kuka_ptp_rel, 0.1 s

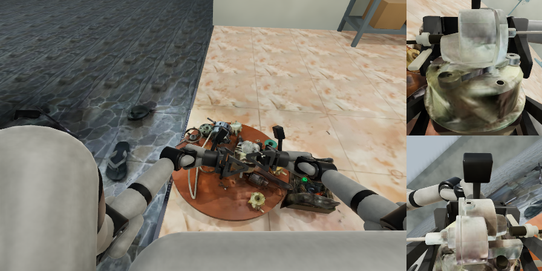R joints -10 29 -22 -66 47 4 -86, 488 -88 209, 9 98 16, 82 2 -58, 79. L joints -9 17 -28 -79 22 22 -68, 467 -72 179, -9 -98 -16, -81 -3 59, 84. Torso joints 83. Base. Camera 65 58 744, 69 0 -73, 0 -100 -1

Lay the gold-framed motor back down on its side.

R: PTP_REL {A1 -0.02, A2 -0.10, A3 0.00, A4 0.12, A5 -0.11, A6 -0.06, A7 -0.03}
R: GRIP(38.1)
L: PTP_REL {A1 0.01, A2 0.10, A3 -0.02, A4 -0.23, A5 0.12, A6 0.04, A7 -0.06}
L: GRIP(42.8)
